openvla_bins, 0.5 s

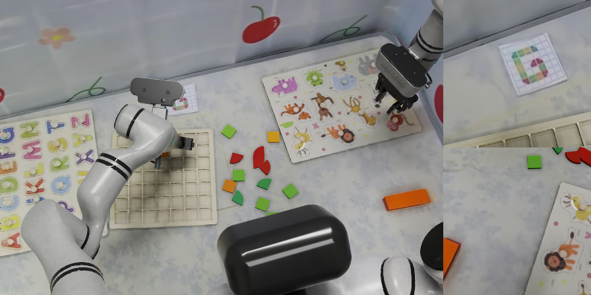R 339 -94 1203, -14 46 87, -60 -74 30, 30. L -98 -7 1263, 10 8 99, 99 13 -11, 35. Camera 1212, 0 -37 -93

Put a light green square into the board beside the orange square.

128 128 128 128 128 128 120 163 126 130 147 147 175 145
